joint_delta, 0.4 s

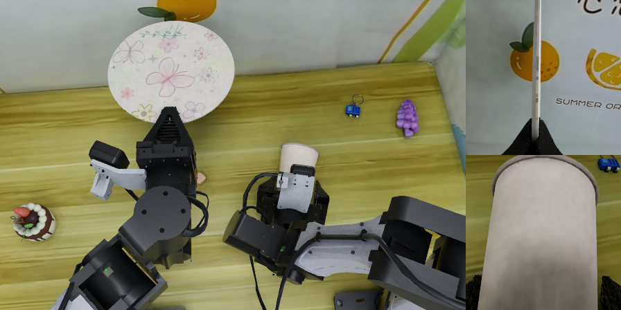R joints 62 96 28 -6 59 66, 240 -88 16, 82 -28 -49, -27 -96 9, 80. L joints -48 41 33 2 -47 -94, 268 115 289, 100 -3 -8, 8 -1 100, 3. Camera -10 52 834, 36 -3 -93, -8 -100 0

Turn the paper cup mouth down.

R514521478592586513501 L500500500500500500497
